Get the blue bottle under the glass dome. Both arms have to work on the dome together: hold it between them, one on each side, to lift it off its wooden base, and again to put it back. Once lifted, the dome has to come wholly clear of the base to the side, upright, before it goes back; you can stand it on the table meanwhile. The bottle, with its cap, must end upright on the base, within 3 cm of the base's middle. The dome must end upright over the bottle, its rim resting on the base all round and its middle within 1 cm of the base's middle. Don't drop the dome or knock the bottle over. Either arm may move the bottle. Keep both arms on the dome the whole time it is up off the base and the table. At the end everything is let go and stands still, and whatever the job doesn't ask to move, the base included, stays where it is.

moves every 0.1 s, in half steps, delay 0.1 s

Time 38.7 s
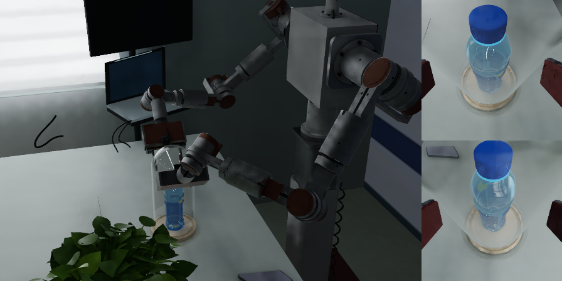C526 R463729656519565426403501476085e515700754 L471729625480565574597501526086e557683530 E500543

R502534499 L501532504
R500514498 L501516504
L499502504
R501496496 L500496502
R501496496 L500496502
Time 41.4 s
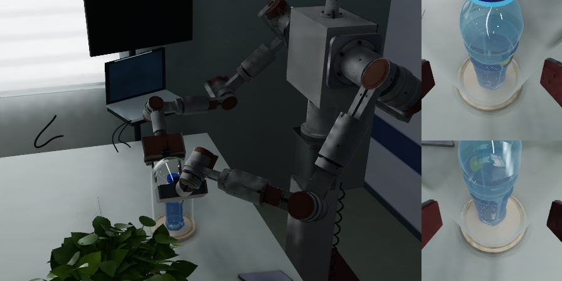C526 R462740656519565426403501476085e517701754 L470739625480564574597501525086e559687534 E500543

hold
R501498496
R501496496
R501496496
R501498496
R501496496
R501496496
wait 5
R499498504 L501498494
R499498512 L503498488
R497496522 L506496477
R492496533 L508496469
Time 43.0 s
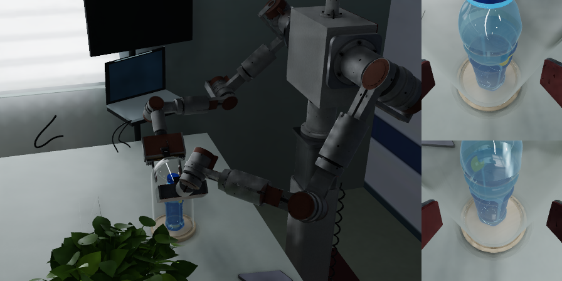C526 R462739657519564426403501475085e517701755 L470739624480564574597501525086e559687533 E500543

R489482545 L511484455
R485466552 L513468448
R485452552 L513452446
R488444550 L513444448
R489456536 L509458463
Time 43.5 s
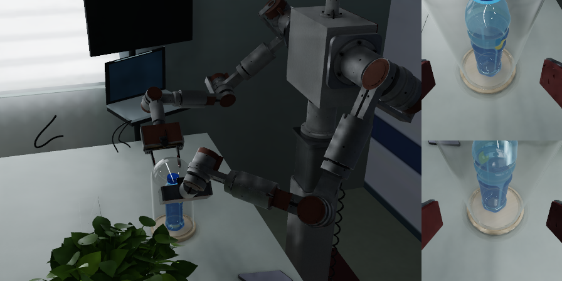C526 R460734667520564426403501475084e516701761 L473733614480564575597501525085e563685525 E500543

R492472523 L506472477
R497488512 L502486490
R499496504 L499496496e501504504
hold
hold
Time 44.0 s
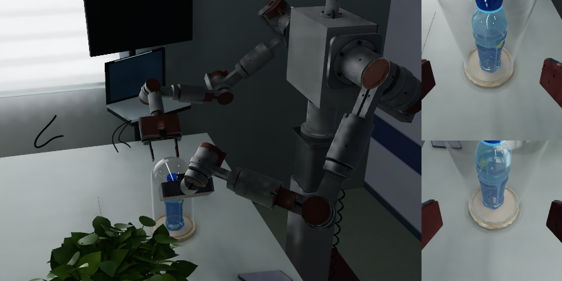C526 R458727673520564426403501475084e514700765 L474726608480564574597501525085e565683521 E500543

hold
hold
hold
hold
hold
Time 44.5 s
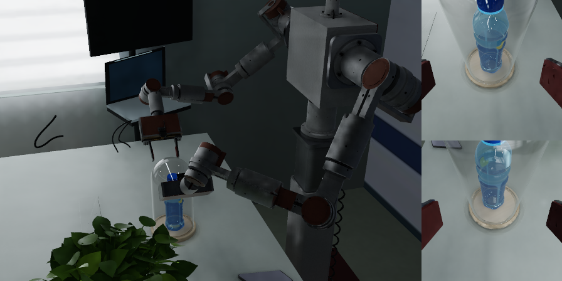C526 R458727673520564426403501475084e514700765 L474726608480564574597502525085e565683521 E500543

hold
hold
hold
hold
hold
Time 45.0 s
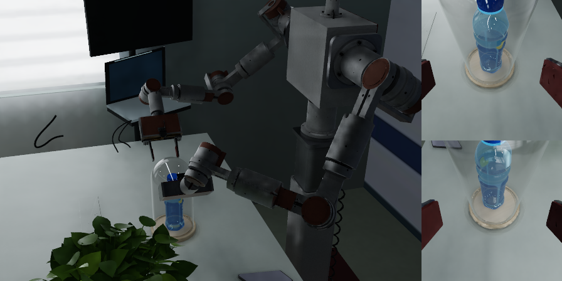C526 R458727673520564426403501475084e514700765 L474726608480564574597501525085e565683521 E500543

hold
hold
hold
hold
hold
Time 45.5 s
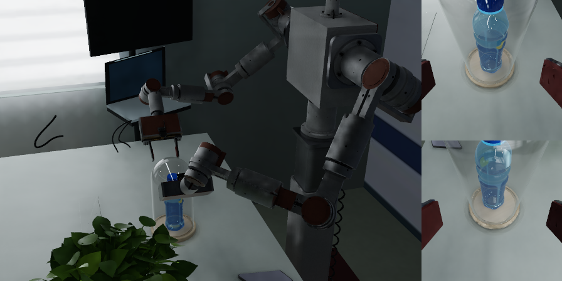C526 R458727673520564426403501475084e514700765 L474726608480564574597501525085e565683521 E500543

done
